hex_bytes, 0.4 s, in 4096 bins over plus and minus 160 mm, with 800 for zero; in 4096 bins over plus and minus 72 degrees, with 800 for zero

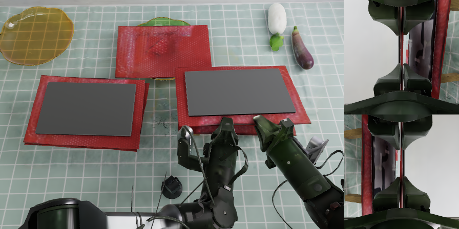R 182 623 292, -38 25 89, 0 -96 27, 3. L 107 622 287, 22 26 94, 0 96 -27, 3. Camera 813, -2 89 45, 100 2 0

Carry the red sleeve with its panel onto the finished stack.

80780080A800800800FFF7FF803802800800800FFF
